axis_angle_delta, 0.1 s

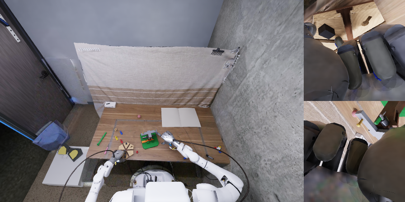R 484 -35 206, 34 40 -85, -78 -39 -49, 93, tips -25 -114 238, -29 -220 238, 4 -138 136, 28 -137 128, 36 -151 114. L 371 319 30, 5 -18 -98, 100 7 4, 36, tips -57 146 222, -54 190 223, -24 140 124, -1 144 121, 16 150 113. Camera -42 73 1317, 67 -2 -74, -2 -100 1

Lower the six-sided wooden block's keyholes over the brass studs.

right position: 0.0 0.0 0.0; rotation: -0.52 -0.34 0.78 0.1; gripper: 9.4; thumb: 0.0 -0.1 0.0; index: 0.0 0.1 0.0; middle: 0.0 0.0 0.0; ring: 0.0 0.0 0.0
left position: 0.0 0.0 -0.3; rotation: 0.20 0.96 0.22 0.2; gripper: 3.7
